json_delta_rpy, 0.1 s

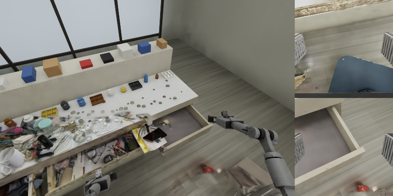R 598 -438 128, 74 -1 -67, 1 -100 3, 81. L 282 239 -5, 43 13 -89, 29 -96 0, 81. Base. Camera 60 3 858, 69 0 -72, 0 -100 1

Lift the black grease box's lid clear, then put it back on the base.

{"base": {"forward": 4.8, "left": -0.2, "turn_left": -0.5}}
